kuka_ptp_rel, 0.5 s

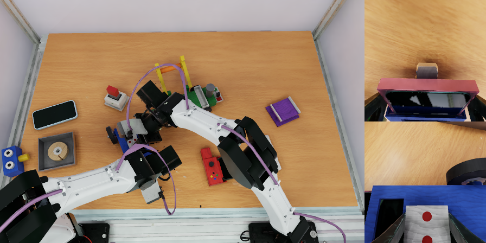R joints 45 135 105 -37 -42 -60, 282 150 58, -28 67 -68, 91 42 3, 36. L joints -58 93 50 -43 -22 99, 200 114 40, 35 15 -93, -42 91 -2, 76. Camera 0 -3 863, 40 -1 -92, -1 -100 1

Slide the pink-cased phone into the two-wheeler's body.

R: PTP_REL {A1 0.16, A2 0.54, A3 -3.52, A4 6.36, A5 0.96, A6 0.03}
R: GRIP(31.8)
L: PTP_REL {A1 1.65, A2 -0.54, A3 -0.22, A4 1.50, A5 -3.41, A6 1.09}
L: GRIP(71.1)
